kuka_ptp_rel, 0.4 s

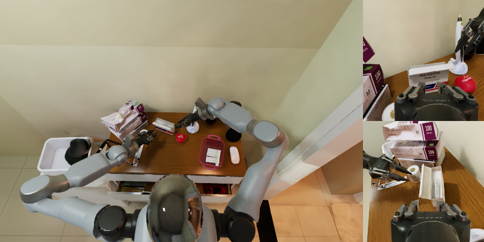R joints -134 -65 74 74 102 -18 -45, 578 6 145, 5 72 -69, 92 -31 -25, 39. L joints 172 14 -109 -116 -79 5 -8, 547 143 111, 73 -55 -40, -60 -80 0, 26. Camera -94 -10 1179, 56 -1 -83, 1 -100 1

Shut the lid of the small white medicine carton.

R: PTP_REL {A1 -10.19, A2 6.17, A3 5.81, A4 5.79, A5 -8.54, A6 14.02, A7 14.04}
R: GRIP(40.3)
L: GRIP(26.0)
